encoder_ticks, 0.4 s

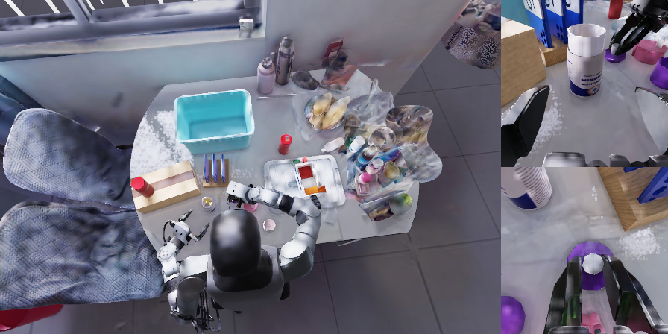R joints -61 -33 54 -6 46 52 13, 277 27 24, 23 60 -77, 93 -37 -1, 17. L joints 21 18 22 -19 -18 -3 -59, 193 165 56, 75 -62 -22, -64 -77 1, 78. Camera -21 -20 1068, 37 -2 -93, -8 -100 -1
1350,1668,2658,1985,2570,2636,2202,17,2290,2250,2301,1836,1847,2015,1377,78

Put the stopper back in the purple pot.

1351,1671,2659,1984,2569,2636,2198,0,2290,2250,2301,1836,1847,2015,1377,78
